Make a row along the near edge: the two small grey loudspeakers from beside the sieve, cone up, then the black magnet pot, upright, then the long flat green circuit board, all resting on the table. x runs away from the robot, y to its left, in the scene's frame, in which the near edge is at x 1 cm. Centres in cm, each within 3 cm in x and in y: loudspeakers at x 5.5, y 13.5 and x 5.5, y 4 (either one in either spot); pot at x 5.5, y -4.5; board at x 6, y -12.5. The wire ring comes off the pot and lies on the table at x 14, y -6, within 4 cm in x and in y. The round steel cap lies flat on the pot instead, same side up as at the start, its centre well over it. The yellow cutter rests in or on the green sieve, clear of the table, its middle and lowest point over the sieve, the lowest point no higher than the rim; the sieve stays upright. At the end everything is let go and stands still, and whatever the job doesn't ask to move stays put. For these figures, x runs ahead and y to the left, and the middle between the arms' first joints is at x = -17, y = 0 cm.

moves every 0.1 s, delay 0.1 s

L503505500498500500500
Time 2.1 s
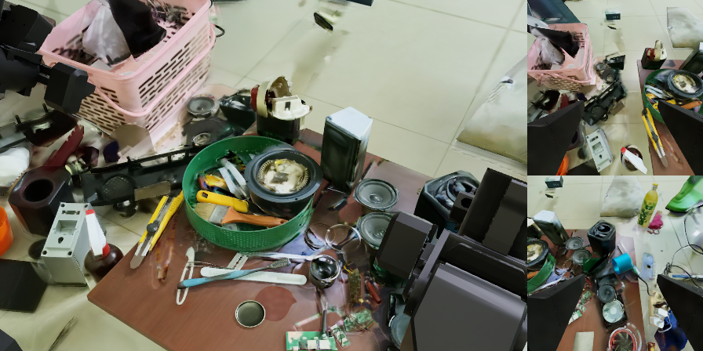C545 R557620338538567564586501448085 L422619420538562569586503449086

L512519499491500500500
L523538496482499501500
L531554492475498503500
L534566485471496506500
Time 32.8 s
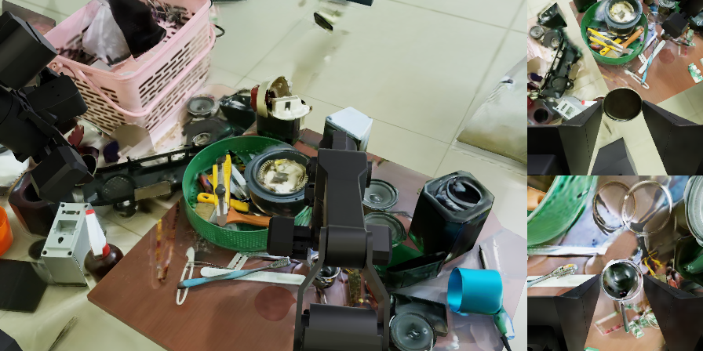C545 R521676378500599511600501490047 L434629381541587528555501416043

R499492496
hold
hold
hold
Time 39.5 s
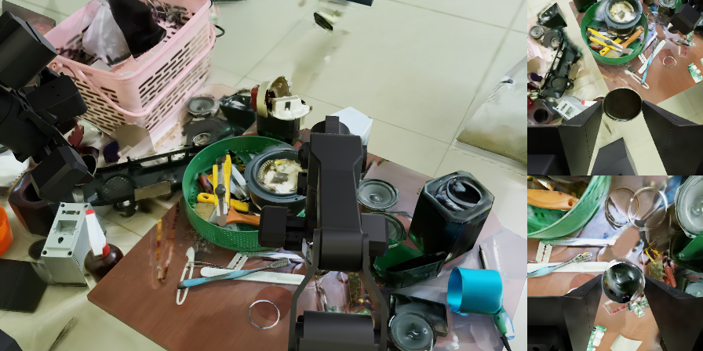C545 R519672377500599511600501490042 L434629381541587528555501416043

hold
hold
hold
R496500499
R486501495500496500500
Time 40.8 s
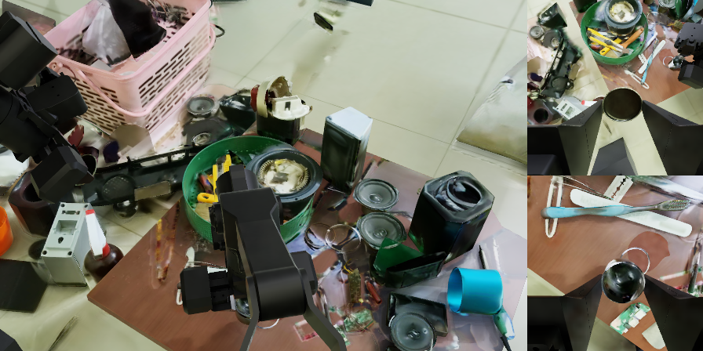C545 R489677356497599510598501520042 L434629381541587528555501416043

R480509471500491500500
R489506482500494500500
R496502492
hold
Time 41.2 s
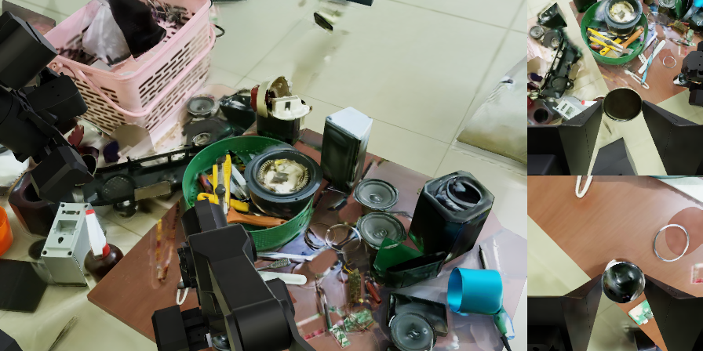C545 R482680346496599510595501531042 L434629381541587528555501416043

hold
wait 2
R500506500
R500512500
R499513500
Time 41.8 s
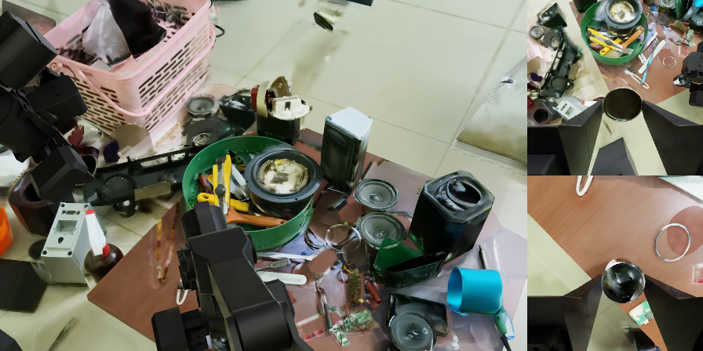C545 R482681346496599510595501531042 L434629381541587528555501416043

R500508500500500500520
R500503500500500500520
R500501500500501500514
hold
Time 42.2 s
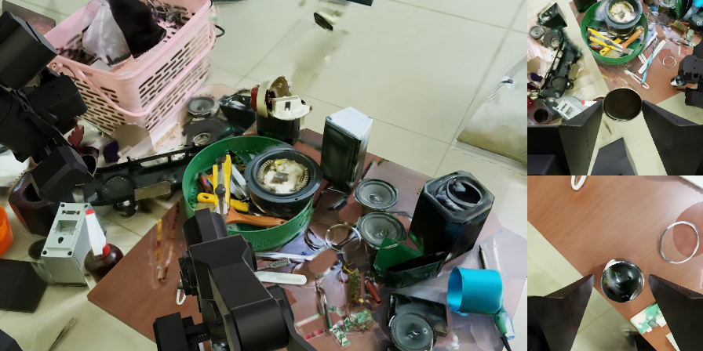C545 R482684346496599510595501531064 L434629381541587528555501416043

hold
hold
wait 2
R500485500
R501470501
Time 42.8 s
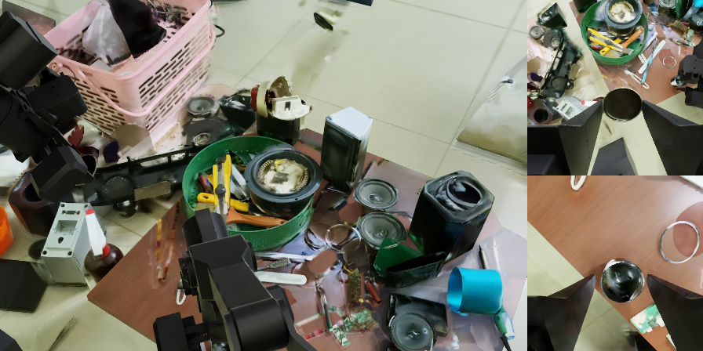C545 R482683346496599511595501531061 L434629381541587528555501416043

R514464507504504501525
R529468512507508501525
R535469517509510501514
R535468517508510501500
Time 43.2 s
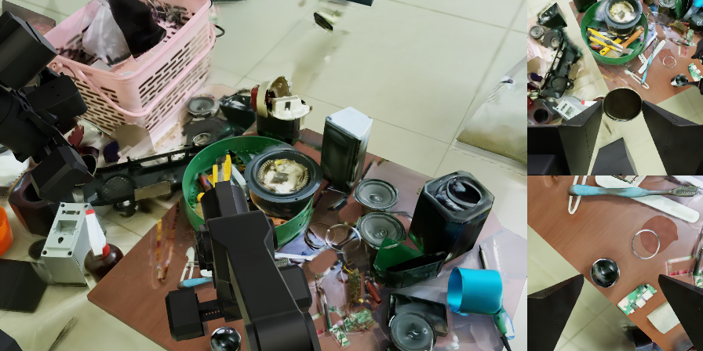C545 R489670349495598517597501524088 L434629381541587528555501416043

R535469516508509501500
R535470516509509502500
R535469517509510502500
R535469517509510502500
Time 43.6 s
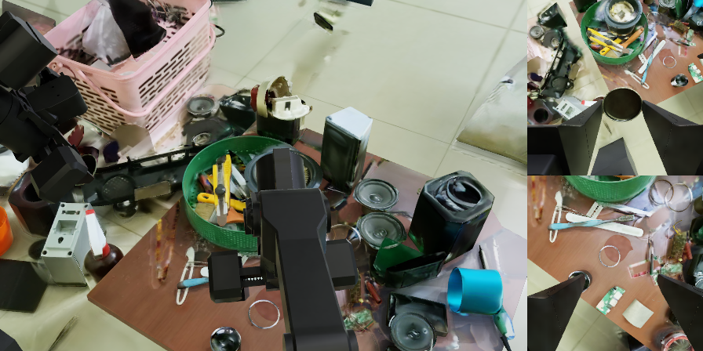C545 R504658356497596529599500510086 L434629381541587528555501416043

R521481511505506501500
R507493503
hold
hold
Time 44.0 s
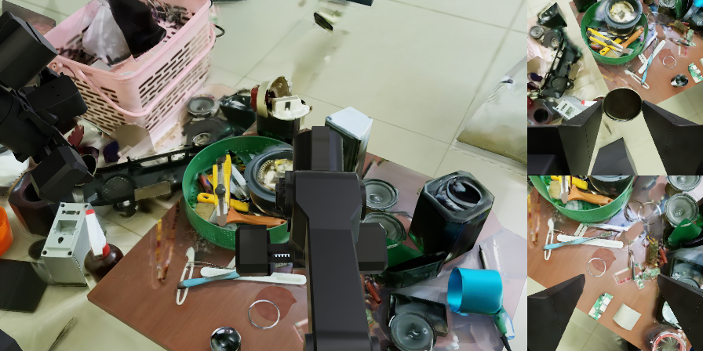C545 R511651359498594535600501503086 L434629381541587528555501416043

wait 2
R503501505500502500500
R513506518501510499500
R526510535502520498500
R537517548504529497500
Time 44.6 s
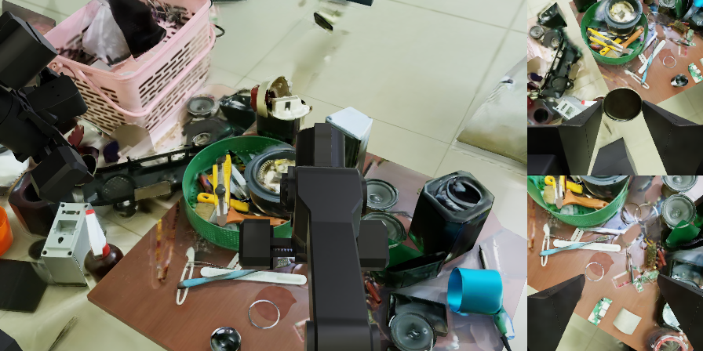C545 R514653364501594535600500495086 L434629381541587528555501416043

R546523554505534496500
R549529554507536496500
R549531549508535497500
R546531540508531497500
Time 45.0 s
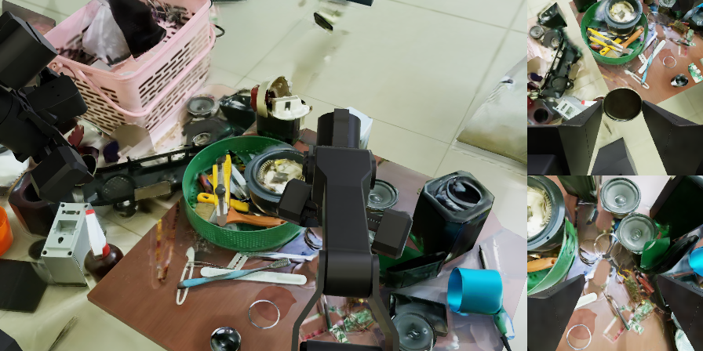C545 R532664384524590536587497451086 L434629381541587528555501416043

R537526529507524497500
R524516517505515498500
R510506507502506499500
R502500502
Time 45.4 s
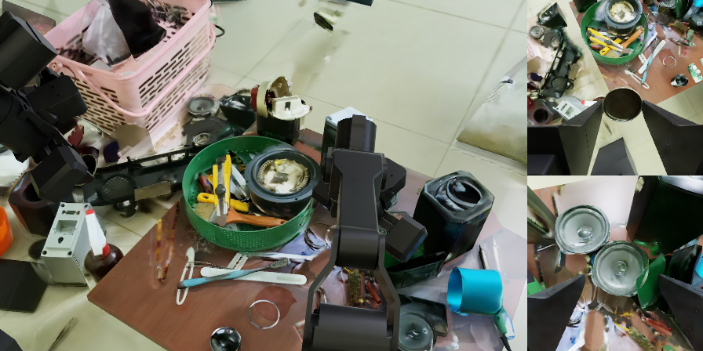C545 R545673393537586534569499428086 L434629381541587528555501416043

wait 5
L503501499500501500500
L511505497499503502500
L522511495497506505500
L532517491495510508500
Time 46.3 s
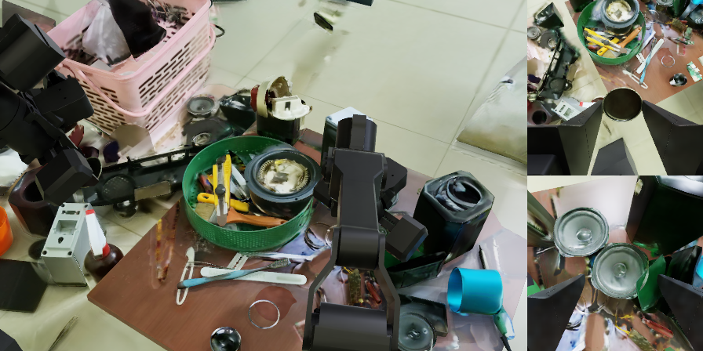C545 R546673393538586534568499427086 L437631380540588526552502415043

L540524486495512510500
L545531480495514511500
L548537474495515512500
L547543467495516514500
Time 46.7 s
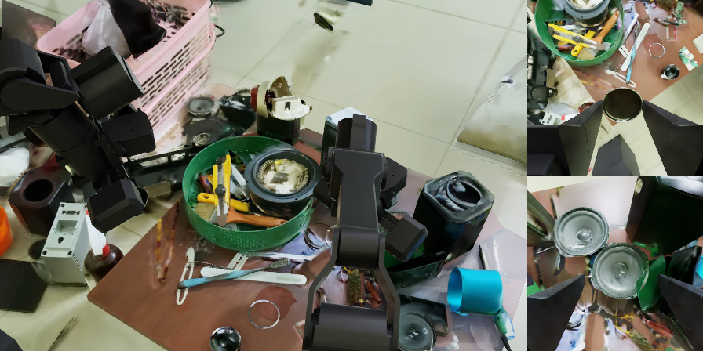C545 R546673393538586534568499427086 L453641374530594513537501407043

L544547461495516515500
L539549458497515514500
L532550457498514513500
L524546460498512512500
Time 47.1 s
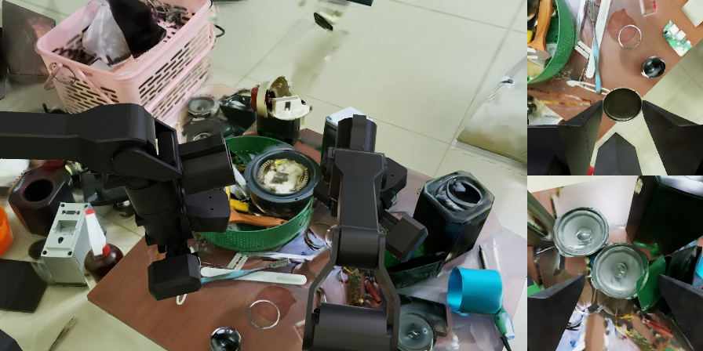C545 R546673393538586534568499427086 L471663356511599503513501401043

L517539464499511510500
L511530473500508507500
L506519483500505504500
L503507493
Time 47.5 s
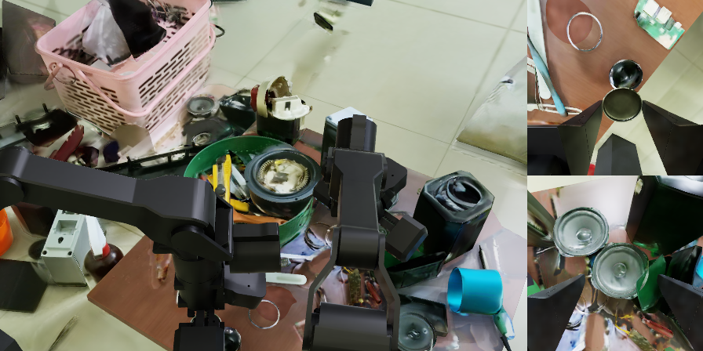C545 R546673393538586534568499427086 L475675345500600501501501400043

hold
hold
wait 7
L504503500
L510506500
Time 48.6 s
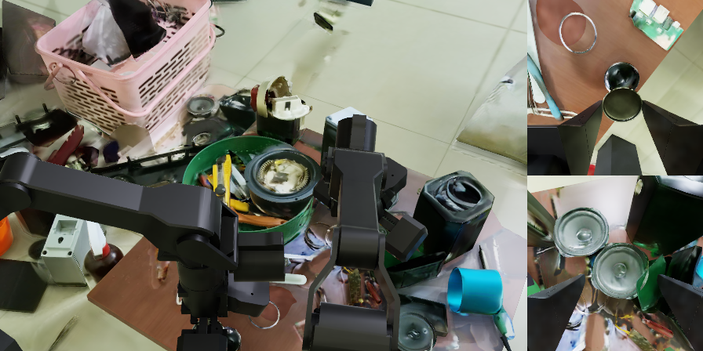C545 R546673393538586534568499427086 L476676344500600501500501400043

L513508500
L513508500
L512507500
L507508500
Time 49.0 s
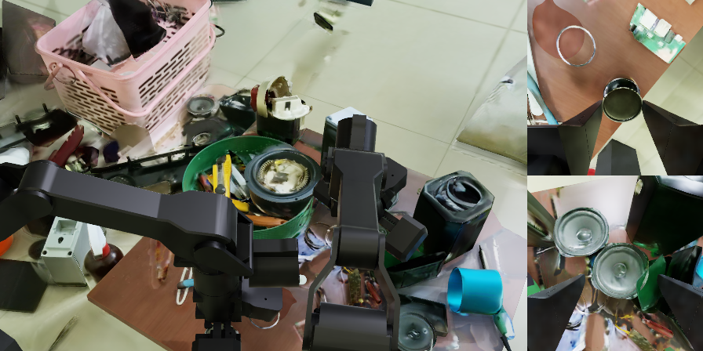C545 R546673393538586534568499427086 L481679344500600501500501400043

L502508501
L500506501500499500517
L500502501500499500517
L500501500500500500511
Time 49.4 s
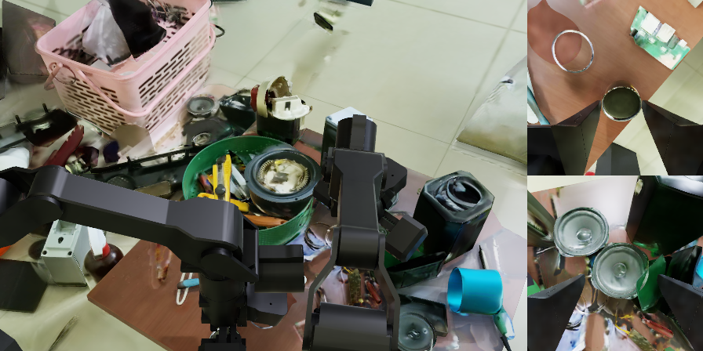C545 R546673393538586534568499427086 L482682344500600501501501400056

hold
hold
hold
hold
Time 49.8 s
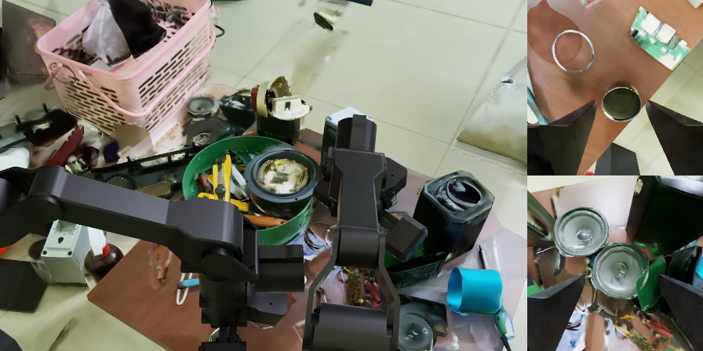C545 R546673393538586534568499427086 L482682344500600501501501400058

hold
L499485500
L500470500
L489463514502494496528
L477463528505489491528
L471466536507486489515
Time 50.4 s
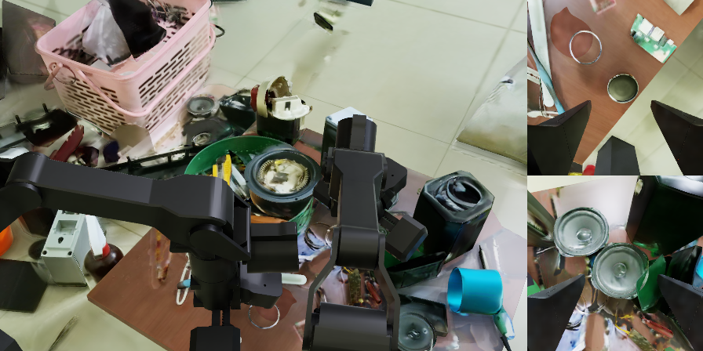C545 R546673393538586534568499427086 L478669349505600504508504400089

L470466536507486489500
L471466536506487489500
L471466536506486490500
L470466536506486490500
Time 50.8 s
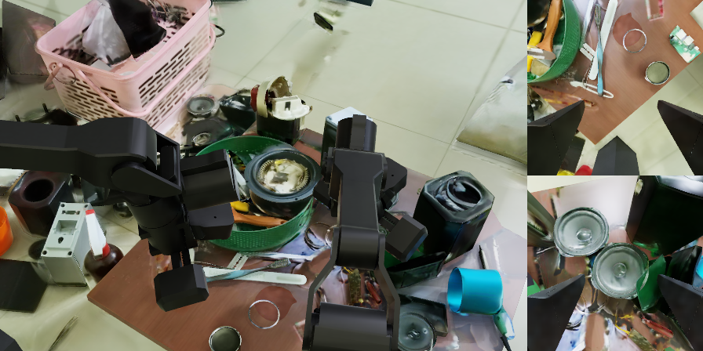C545 R546673393538586534568499427086 L468657362517598514525509404086

L470465535506487489500
L470465535506487489500
L471465535507487489500
L471465536507486489500
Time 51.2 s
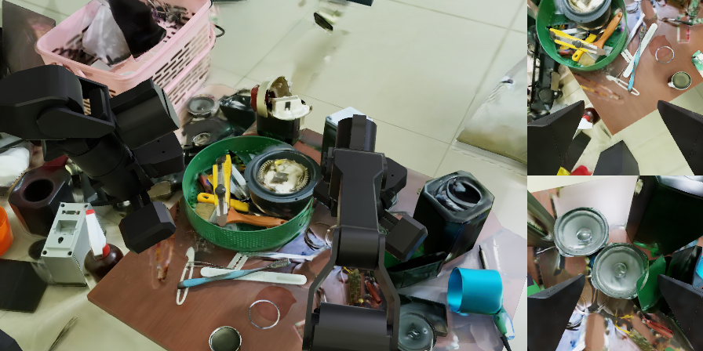C545 R546673393538586534568499427086 L455641378528592528546512412086

L470465536506486489500
L470465535506487489500
L470464535506487489500
L470464535507487489500
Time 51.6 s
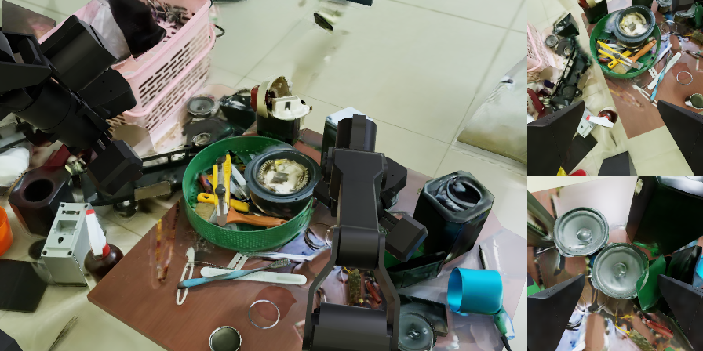C545 R546673393538586534568499427086 L445629391534585540562512422086

L470465536507487489500
L470465535506487489500
L470465535506486489500
L470464535506486489500
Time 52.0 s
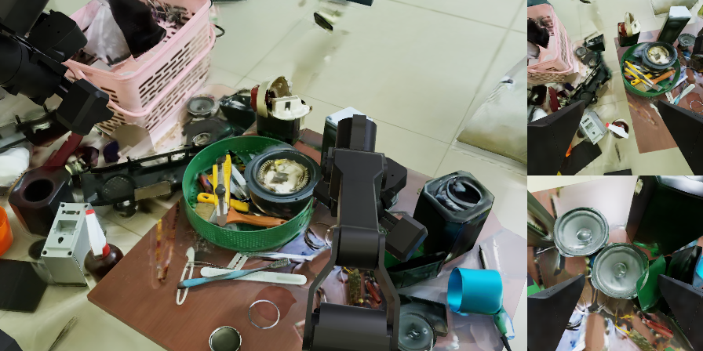C545 R546673393538586534568499427086 L431614407538574555578506438086

L470464535507487489500
L482478520504493493500
L495493507501498498500
hold
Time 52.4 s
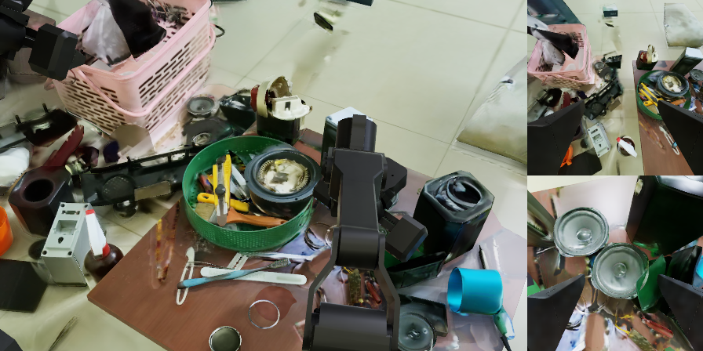C545 R546673393538586534568499427086 L424605416538567564586502448086

hold
hold
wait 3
R503506502500501500500
R505511504
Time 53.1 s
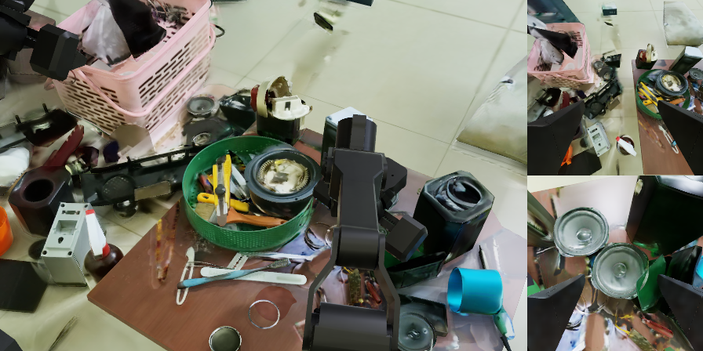C545 R546673393538586534568499427086 L424605416538567564585502448086

R505514505500502500500
R505513505500503500500
R505511504
R503505502500501500464
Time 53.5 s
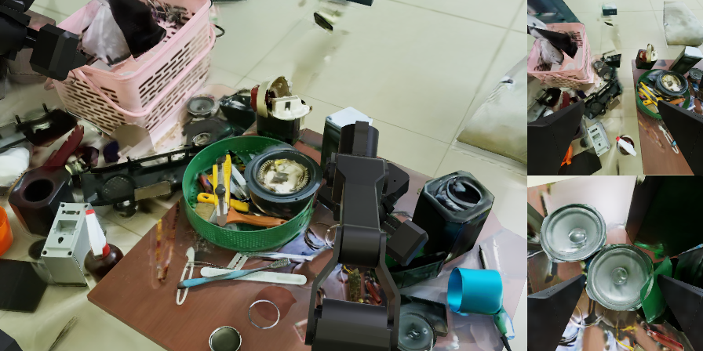C545 R548678395539586533566499425086 L424605416538567564585502448086

R501503500500500500464
R500504499500500501475
R499510497498500501494
R499508497498501502507
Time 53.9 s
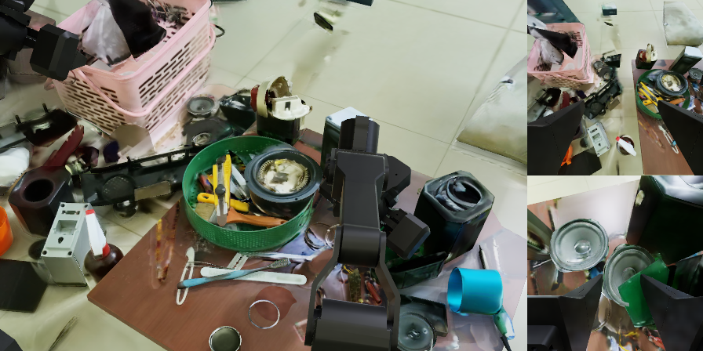C545 R549675396541584535566499425047 L424605416538567563585502448086

R498508497
R498503500
R499504500
R493501500
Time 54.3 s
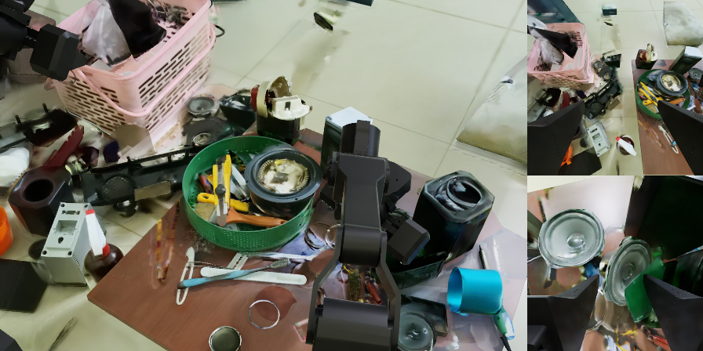C545 R549677395540586533565499424051 L424605416538567563585502448086

R488499499
R484499499
R485497499
R485495499
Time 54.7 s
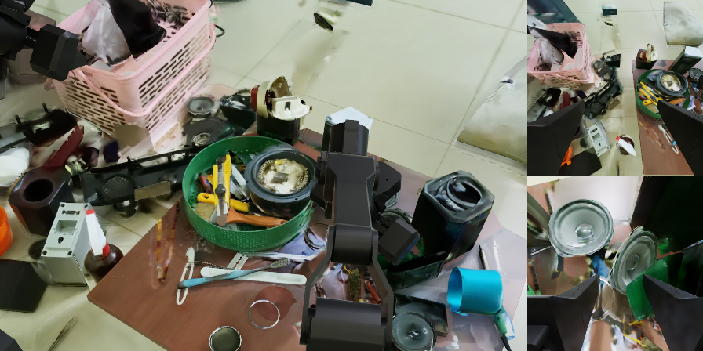C545 R544677395539586532566499425050 L424605416538567563585502448086

R485495499
R488496500
R494485500
R498473500
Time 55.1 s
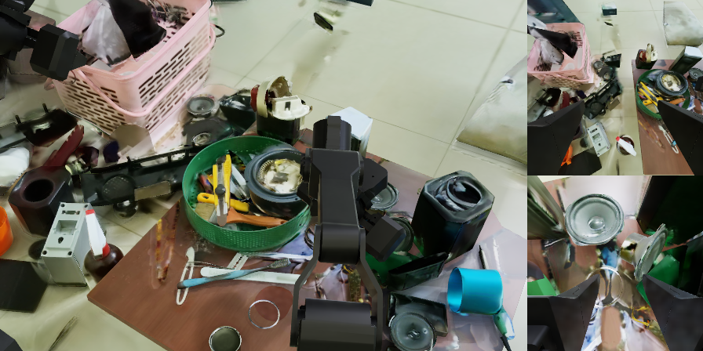C545 R539675395539586532566498425050 L424605416538567563585502448086

R499474493501492500500
R496482487500484500500
R495488483500481500500
R493486483500481500500
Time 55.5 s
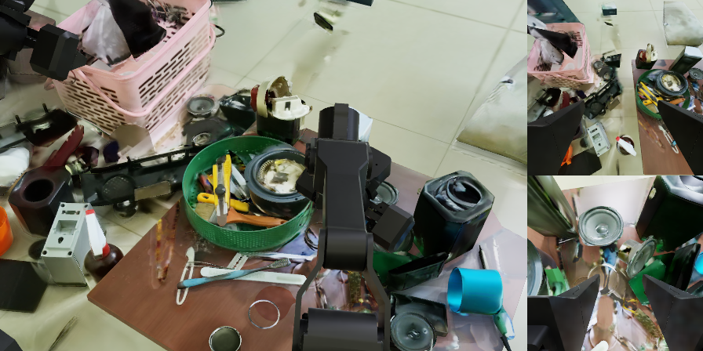C545 R538666392534586537575499434050 L424605416538567563585502448086

R494486482500481500500
R495487482500481500500
R495487482500481500500
R494486483500481500500
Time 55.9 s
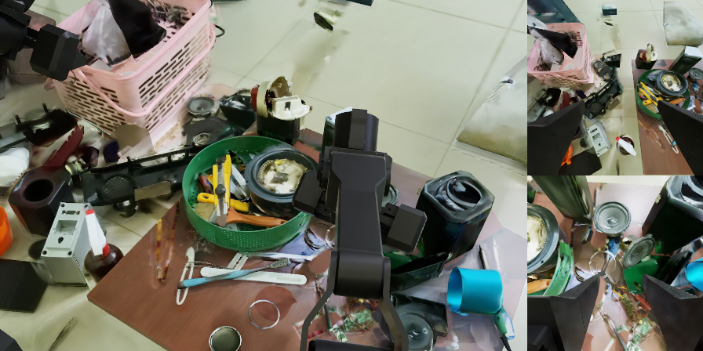C545 R536660385523586545590500455050 L424605416538567563585502448086

R493486483500481500500
R494487482500481500500
R496492489500489500500
R498498496500496500500
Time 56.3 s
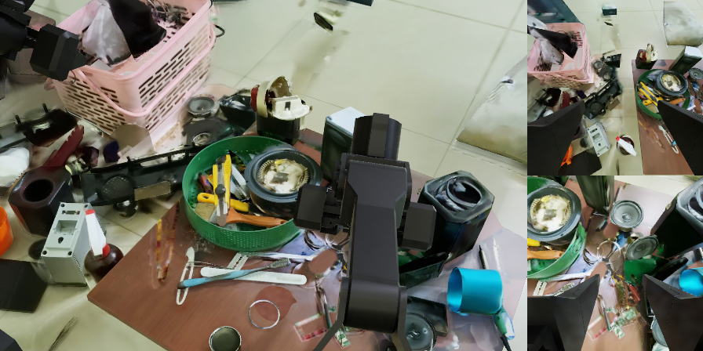C545 R533654379509586550598500481050 L424605416538567563585502448086

hold
hold
hold
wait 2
R503504503499498498536
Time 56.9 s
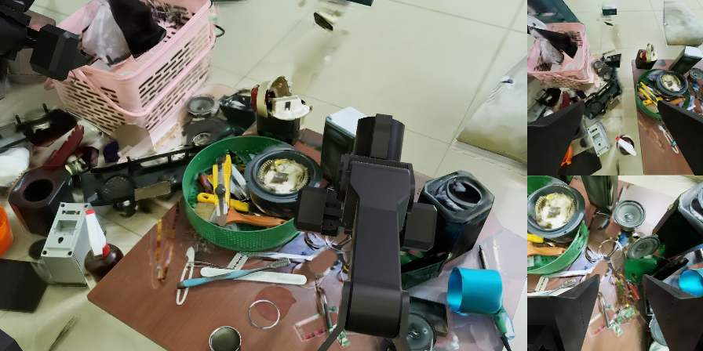C545 R533654379509586550598500480050 L424605416538567563585502448086

R507508506499496496536
R510510507500496494523
R510510507500496494500
R508510506499496495500
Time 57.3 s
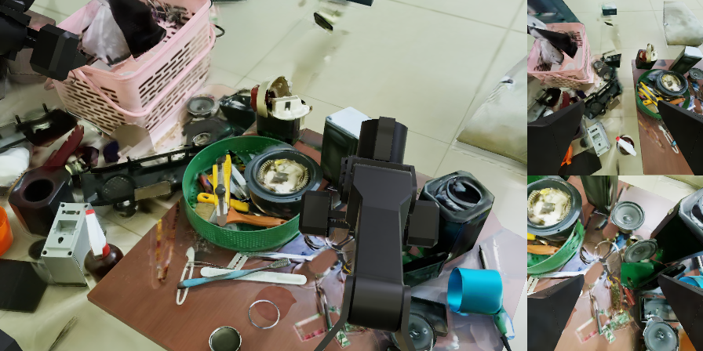C545 R536657381513586550599494486086 L424605416538567563585502448086

R508509507500496495500
R509508507500496495500
R509510508500496494500
R509511507499496494500
